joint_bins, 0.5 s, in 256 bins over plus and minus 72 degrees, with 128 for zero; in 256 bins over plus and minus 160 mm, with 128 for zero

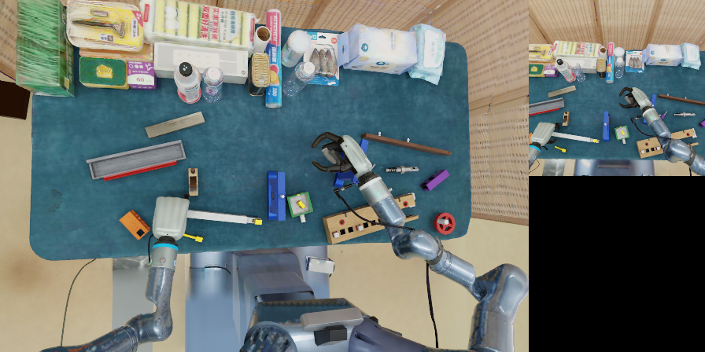R joints 30 -99 49 -106 -20 38 -46, 437 -38 192, 1 97 -25, 100 -1 -1, 35, tips -19 95 119, -36 122 141, -40 78 98, -55 78 85, -68 79 71. L joints -19 -73 2 -110 59 63 39, 283 296 47, -3 -25 -97, 99 -14 0, 43, tips -5 93 124, 12 126 148, 17 79 86, 33 80 75, 51 81 70. Camera 352 246 948, 4 -20 -98, -1 -98 20

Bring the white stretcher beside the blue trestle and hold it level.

128 128 128 128 128 128 128 102 128 128 128 128 128 128 128 128 128 128 128 128 128 128 128 129 123 128 133 129 128 127 104 128 128 128 128 128 128 128 128 128 128 128 128 128 128 128
